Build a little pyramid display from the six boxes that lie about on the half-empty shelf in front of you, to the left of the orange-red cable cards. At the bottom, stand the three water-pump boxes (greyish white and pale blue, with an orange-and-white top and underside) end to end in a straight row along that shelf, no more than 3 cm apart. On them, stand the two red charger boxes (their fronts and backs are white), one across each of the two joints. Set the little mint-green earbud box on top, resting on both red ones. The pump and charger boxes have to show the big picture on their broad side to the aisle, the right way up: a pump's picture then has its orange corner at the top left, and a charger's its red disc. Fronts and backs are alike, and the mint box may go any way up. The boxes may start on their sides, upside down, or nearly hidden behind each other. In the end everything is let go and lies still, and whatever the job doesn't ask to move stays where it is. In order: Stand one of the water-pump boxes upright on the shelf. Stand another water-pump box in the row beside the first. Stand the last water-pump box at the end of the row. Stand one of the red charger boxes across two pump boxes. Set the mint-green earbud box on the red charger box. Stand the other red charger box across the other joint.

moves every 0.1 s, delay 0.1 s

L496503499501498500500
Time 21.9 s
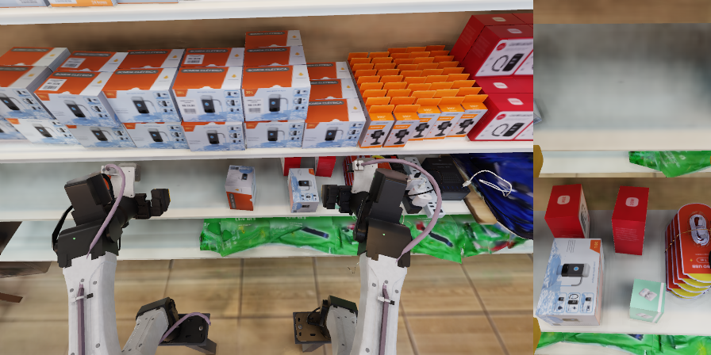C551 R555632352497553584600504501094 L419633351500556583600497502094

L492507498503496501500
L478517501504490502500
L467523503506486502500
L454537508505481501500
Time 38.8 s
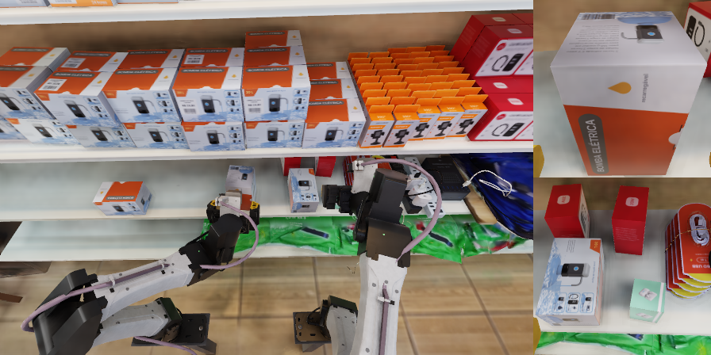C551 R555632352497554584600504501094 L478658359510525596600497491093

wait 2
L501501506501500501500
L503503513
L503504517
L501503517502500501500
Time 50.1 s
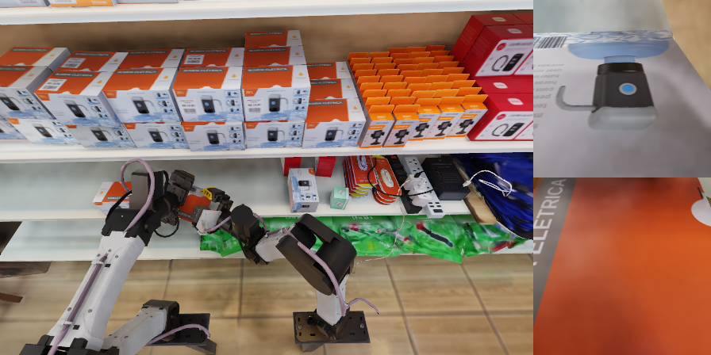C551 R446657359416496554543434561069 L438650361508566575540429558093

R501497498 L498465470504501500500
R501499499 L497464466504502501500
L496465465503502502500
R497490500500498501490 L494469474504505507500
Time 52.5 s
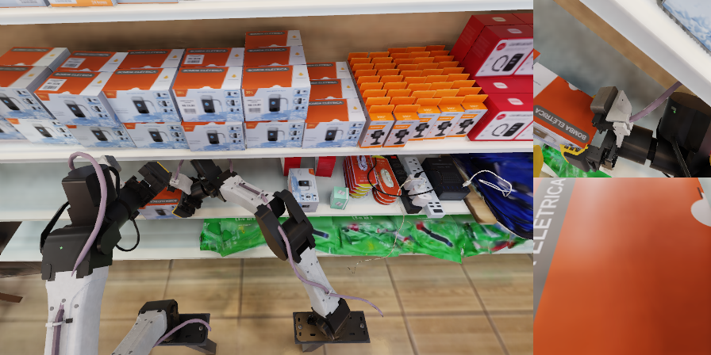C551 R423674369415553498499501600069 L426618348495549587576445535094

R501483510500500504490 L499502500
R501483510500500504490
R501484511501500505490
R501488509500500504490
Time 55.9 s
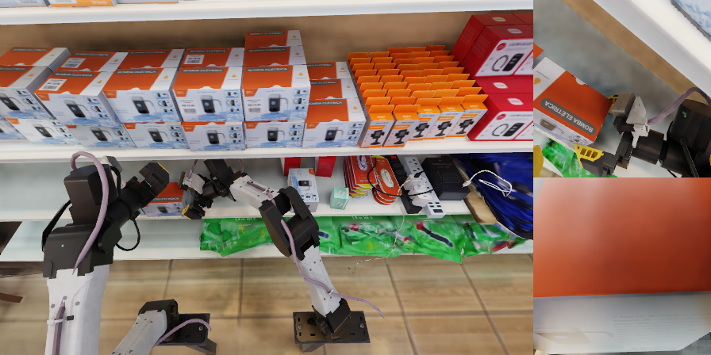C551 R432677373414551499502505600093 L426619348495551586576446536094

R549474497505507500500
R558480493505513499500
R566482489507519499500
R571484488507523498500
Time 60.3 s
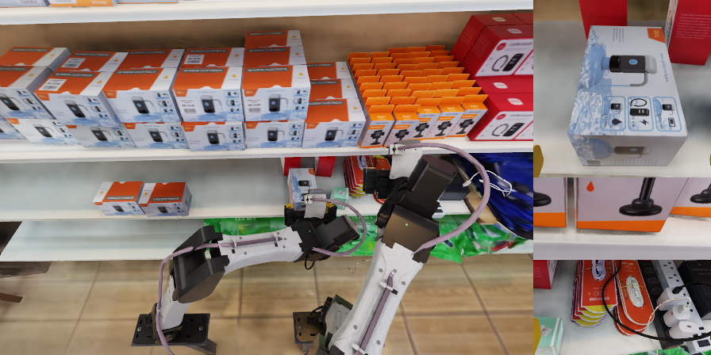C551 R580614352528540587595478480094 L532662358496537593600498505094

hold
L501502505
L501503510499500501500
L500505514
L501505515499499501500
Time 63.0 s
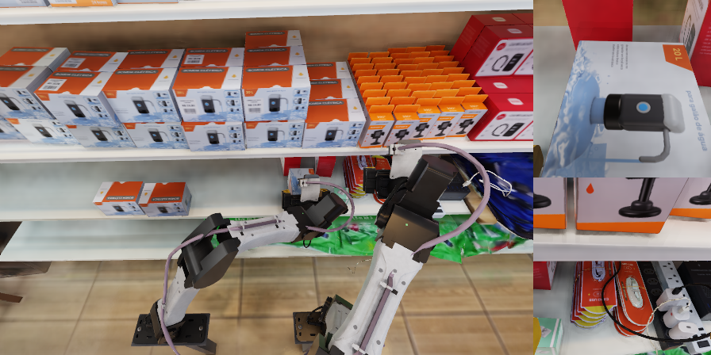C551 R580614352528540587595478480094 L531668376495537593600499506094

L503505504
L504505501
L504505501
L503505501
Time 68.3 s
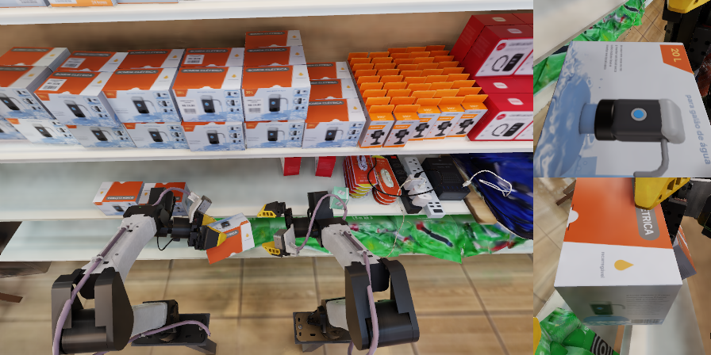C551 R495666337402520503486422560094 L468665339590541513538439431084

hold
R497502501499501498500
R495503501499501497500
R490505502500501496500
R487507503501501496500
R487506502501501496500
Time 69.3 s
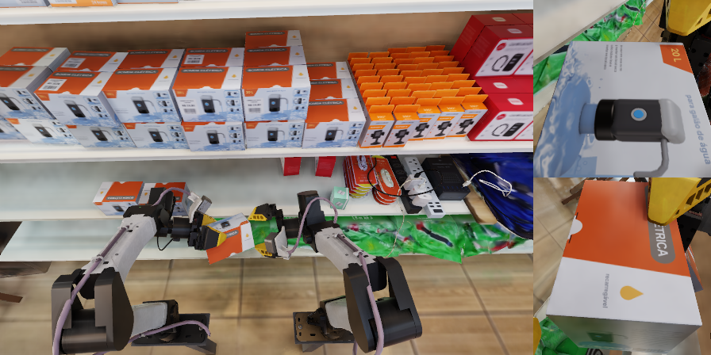C551 R489667336402522500481419555094 L468666339590542513538439431084

R500503504498503498500
R500502504498503498500
R501502504499503498500
R501501504
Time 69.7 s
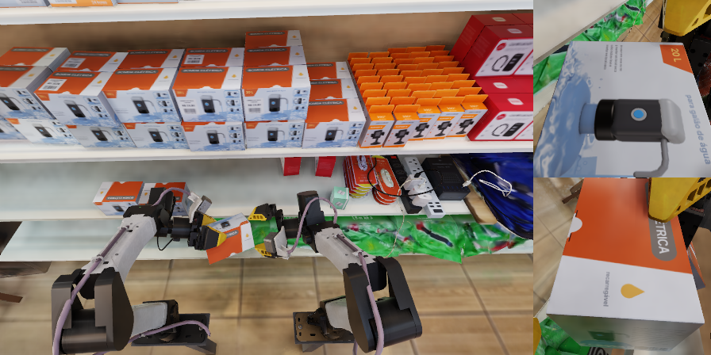C551 R489668336403523500481420556094 L468666339590542513538439431084

R500501502
R500500501
hold
hold
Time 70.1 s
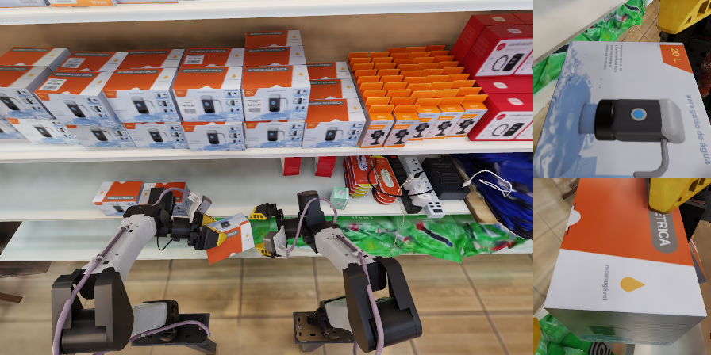C551 R489668337403524502481420557094 L468666339590542513538439431084

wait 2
R497500500499500500500
R495502501497501500500
R489504502496501500500
R486507502495502499500
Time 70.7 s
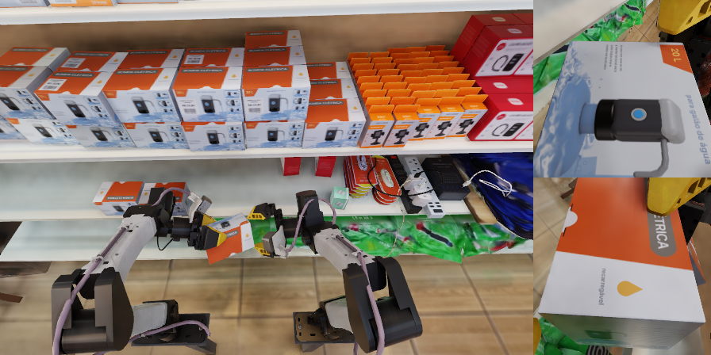C551 R487668337403523502482419556094 L468666339590542513538439431084

R482510502494502499500
R480512503494503498500
R476513503494503498500
R474513503494503498500
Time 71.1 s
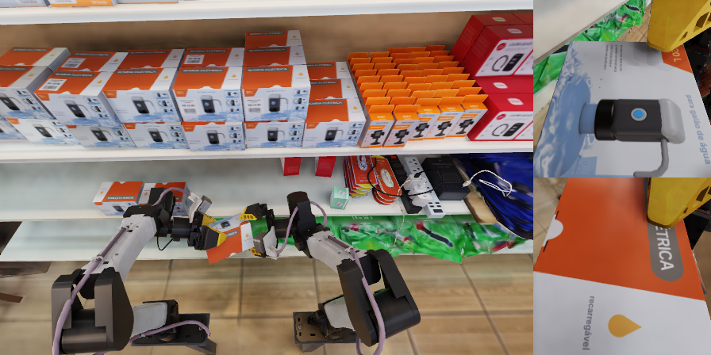C551 R479669337403522501482418554094 L468666339590542513538439431084

R479512501495502498500
R484510500496501499500
R491507502
R496506502497501499500
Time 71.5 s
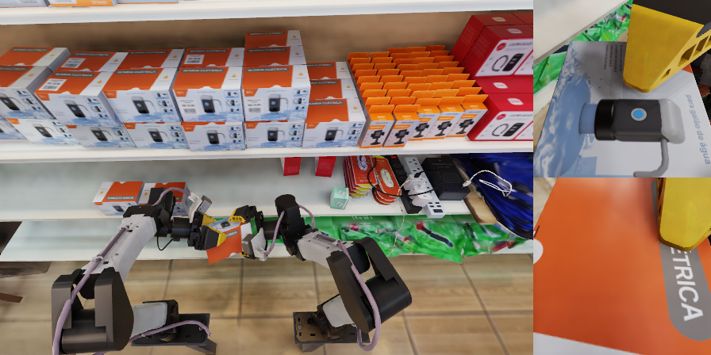C551 R473670337402522500482419555094 L468666339590542513538439431084

R499506503498502498500
R500504503
R500504502
R500504502
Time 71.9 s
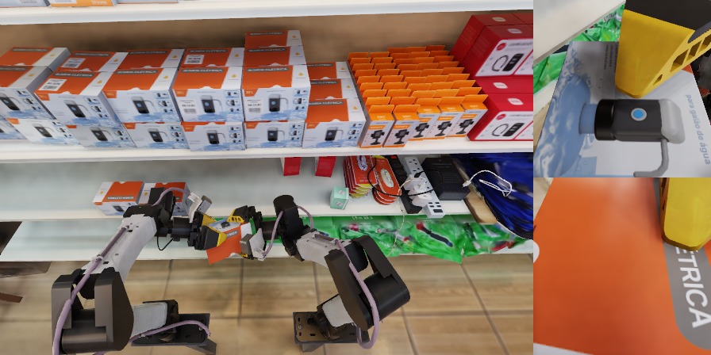C551 R473671337403523501482419556094 L468666339590542513538439431084

R500503502499500499460
R499503501499500499460
R500501500500500500477
R500501500500500500481 L500498501
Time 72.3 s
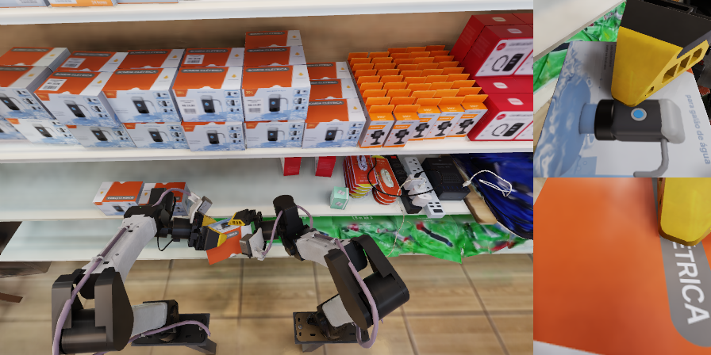C551 R473671337403523501482420557070 L468666338590542512538438431084

R500501500500500500481 L500498501501500499514
R500501500500500500481 L501498501501500499510
L500498501500500499509
R500497500
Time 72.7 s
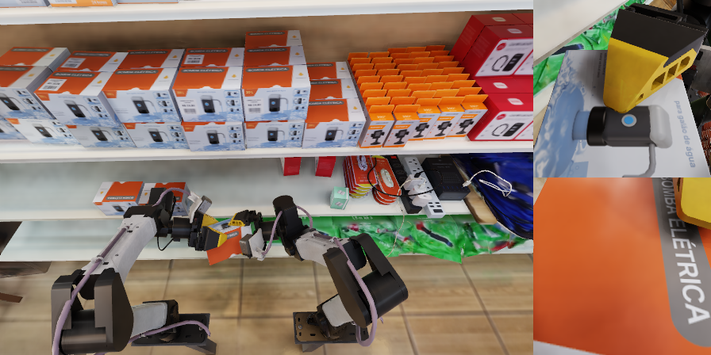C551 R473673337403524501481421558070 L468665339590541513538439430093

R500496500 L496494505502501501500
R500497500 L492487510506502501500
R500497501 L485477516507502502500
R501497502 L479473519507502502500
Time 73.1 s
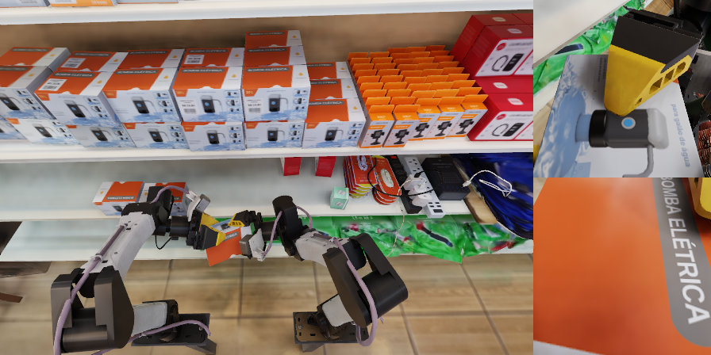C551 R473672337403523500481420557070 L467663339590541512538438431093

R501498502 L476475519505499504500
R500497501 L474481519503496506500
R500496500 L472493509500490511491
R500496499 L471503502499484515491
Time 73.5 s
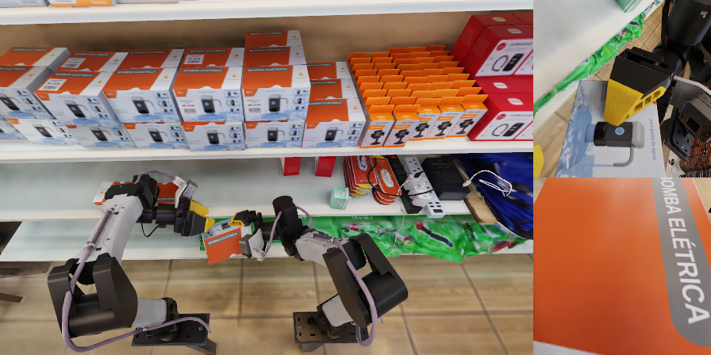C551 R473673338403525502481421558070 L460652344590540517540440431091

R496483507500500503490 L467505500499479520495
R491470516500501504490 L463505500499474522500
R486467526492504502490 L460508504497471522500
R482467533486506500490 L458510506496468521500
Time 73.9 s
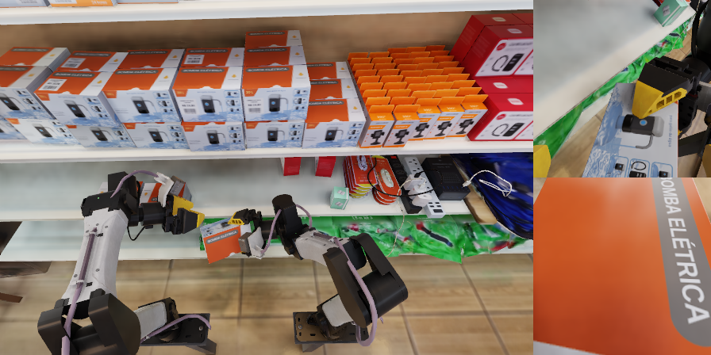C551 R472671339403524502482422560070 L451646345578549539561456434085

R481474537479509497490 L456510507496467520500
R479481538474510494490 L454509507497465520500
R477481538474510494490 L452509508498464519500
R476478538475510495490 L450508508498463519500
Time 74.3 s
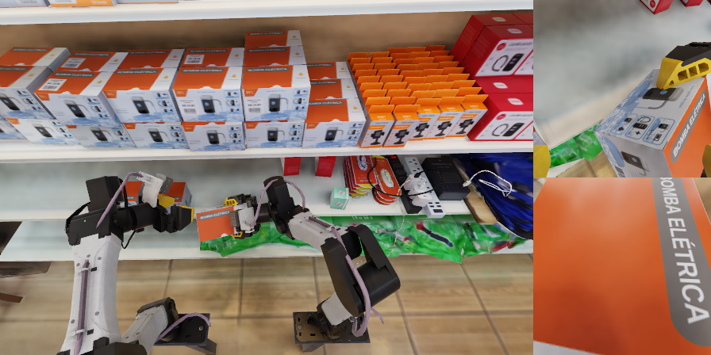C551 R468665350405531504484441579070 L442642347554556563583474451085

R476479537475511495490 L450507507499463518500
R476481537475511495490 L449506507500463517500
R477486535476510496490 L456506506501468515500
R478489534478509496490 L460506505501472513500
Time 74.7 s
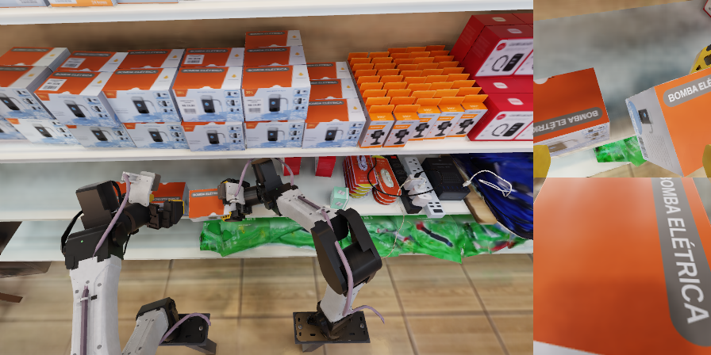C551 R461662363409541504492472596070 L430637350521554581598493479085

R480493530481507497490 L469508506498479509500
R481495527484506498490 L476510507497484506500
R487509516486504496490 L482511506496489505500
R493522507487503495490 L485511504496491504500
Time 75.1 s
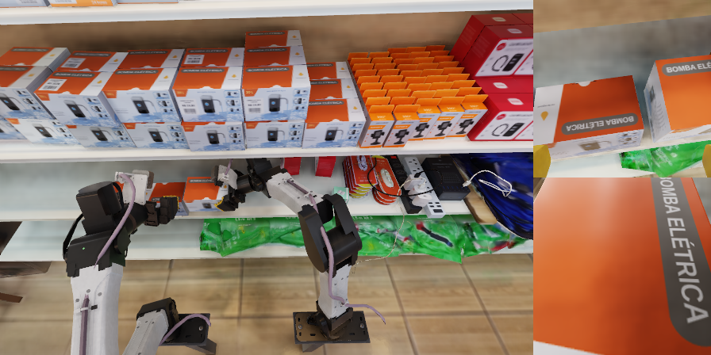C551 R458664370412547502498492600070 L426636350509552585599499490085

R494517502492501497490 L486511503496492504500
R494506502497500499490 L487511502496492503500
R493496501 L488511502496493503500
R493492500 L488511503496493503500
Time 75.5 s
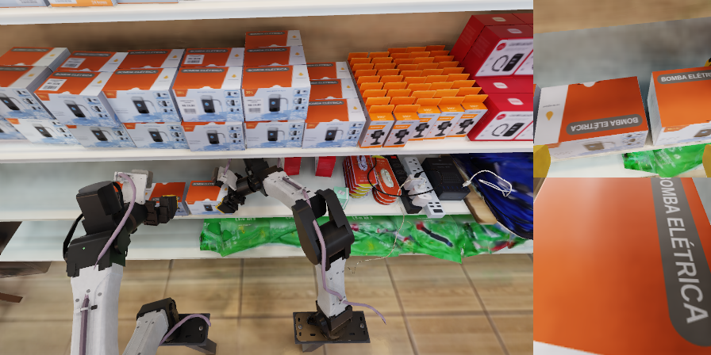C551 R458671371414551500502502600070 L425636351508552585600499491085

R493492500501498502490 L489510502496494503500
R493492500501498502490 L491508502497495503500
R493492501501498502490 L494505501498496502500
R495493501501498502490 L496502500
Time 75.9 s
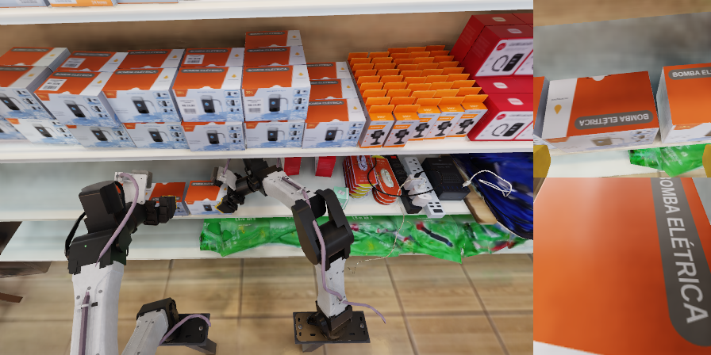C551 R458671371414551500501502600070 L423638351503555584600501496085

R497496500
hold
hold
hold
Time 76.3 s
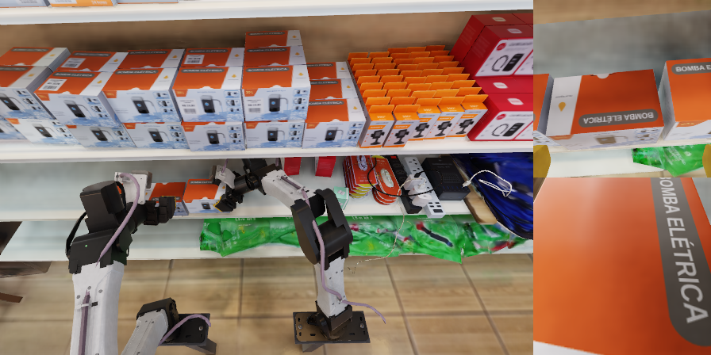C551 R457670372414550500500501600070 L423638351501555583600502497085

hold
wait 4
R499505501
R498510503501499500490
R498514503
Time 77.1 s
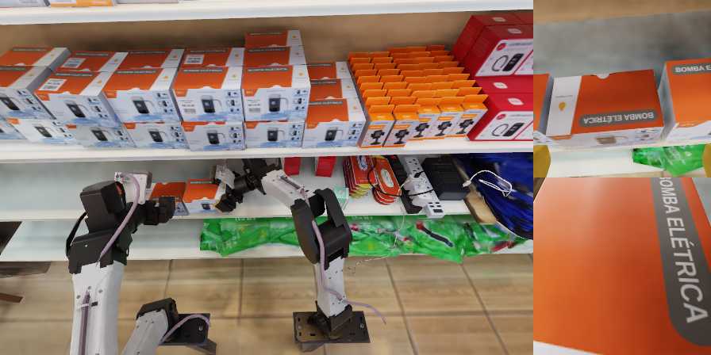C551 R456670372413550499500502600070 L423638351501555583600502497085

R499515502
R500510501
R501507499
R502507498
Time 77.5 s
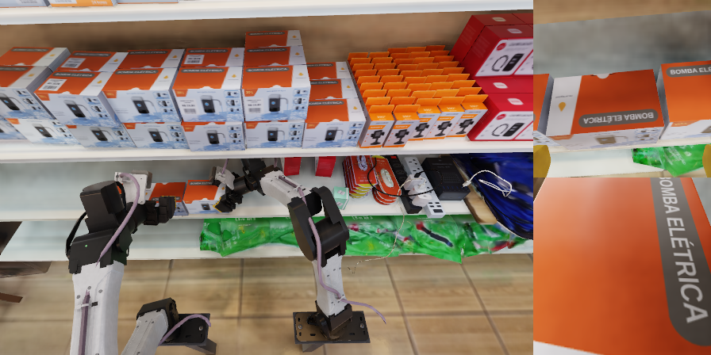C551 R456672373413550499499501600070 L423638351501555583600502497085

R502507498
R502507498
R502507498
R502508497499500499526
R502508497498500499526
R502508497498500499518
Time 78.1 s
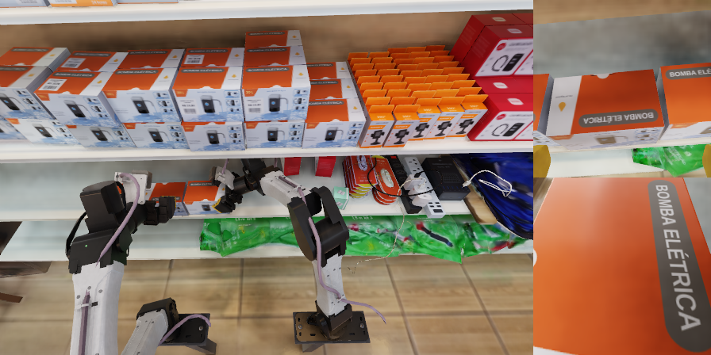C551 R455672373412548499498499600085 L423638351501555583600502497085

R503510498498501497500
R511506498500501497500
R517501497502500498500
R527499498
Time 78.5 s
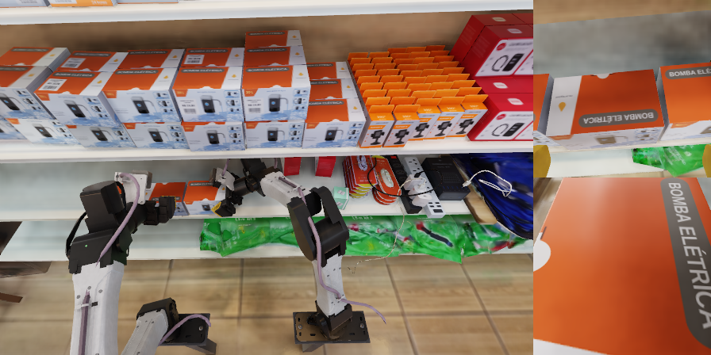C551 R456674371413549496497501600094 L423638351501555583600502497085

R533491501504500500500
R540487503504501501500
R542486504504501502500
R546485503501505501500
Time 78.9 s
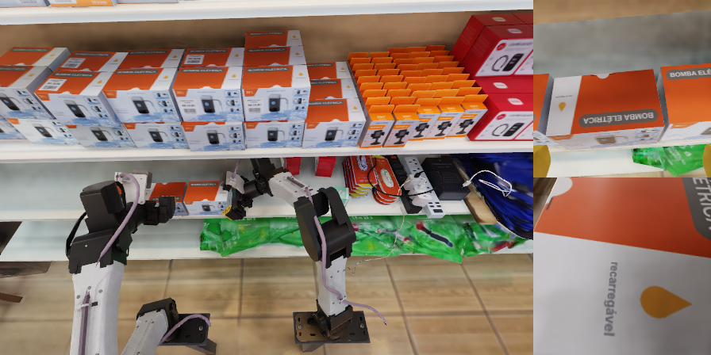C551 R465675370414550496497503600094 L423638351501555584600502497085

R549485502498509501500
R554481497495517501492 L501503499501496500500
R557479493491524501492 L502506498501492501500
R560478490490529501495 L517515503502490500500
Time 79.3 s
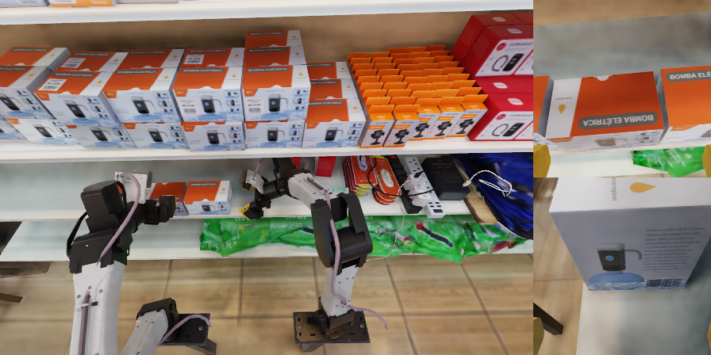C551 R481673369414550503508507599088 L423639352501555584600502498085

R560480490488531501500 L528517507504488501500
R561485490488533501500 L543524514503489501500
R560488490488533501500 L549530520501487502500
R558490489488534501500 L556517525504487501500
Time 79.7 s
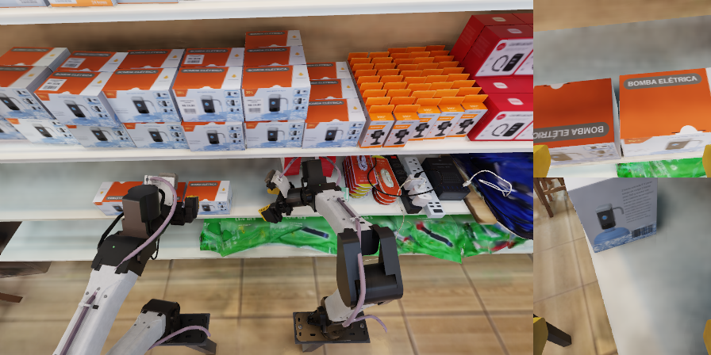C551 R500667364416549524536516592086 L440643355502550587600503496085

R557491488488534502500 L558507528506487501500
R555494486488534502500 L559500528509488500500
R555495486489534503500 L561491529511488499500
R553496486489535503500 L563491530510489498500
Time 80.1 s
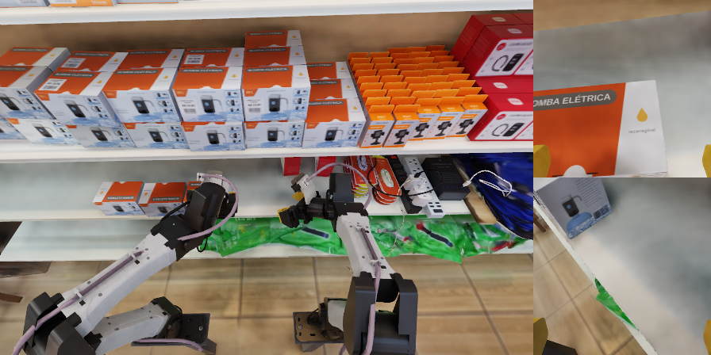C551 R519663358428550548565526571086 L468652366498547588600506499085

R552497485490535503500 L563496531508490498500
R551498485490535503500 L562499535507491497500
R551498484490535504500 L563500538507491496500
R550499484491535504500 L562503540507492495500
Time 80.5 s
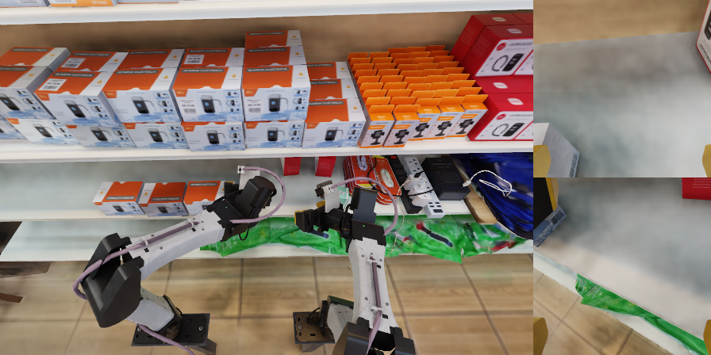C551 R533661353443551564582532547086 L489655375494544590600506504085

R550500483492535504500 L562507540507493494500
R548501481492535504500 L557508538506494494500
R548501480492535504500 L554509536506494494500
R548493481494535503500 L548507532505495495500
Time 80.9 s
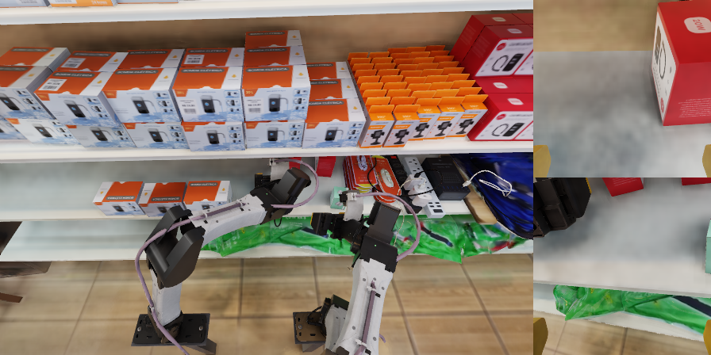C551 R547660347465554577591538516086 L510660389491541591600501509085

R549484481496536501500 L543508528505496496500
R549484480497535501500 L529509518503497498500
R549482479498535500500 L518510509
R542485480498531500500 L509505503
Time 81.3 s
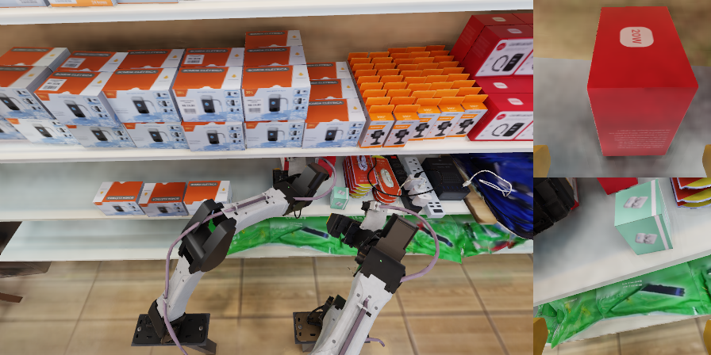C551 R560658340490557582590541483086 L523665398491538592599497511085

R535487481498527500500 L506499501
R527495485497520501500 L504497500
R521503488496516503500 L504497499
R514502493497511502500 L504499499
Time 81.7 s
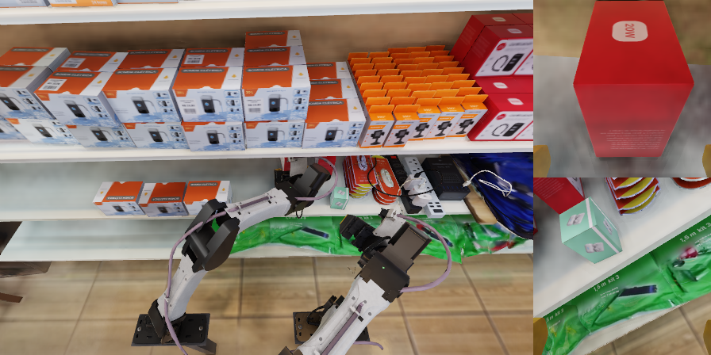C551 R569658335506559580582542462086 L524666398491538592599497512085

R510500495497508501500 L504499499
R509500496497506501500 L503499499
R508500496498506500500
R508498496498506500500
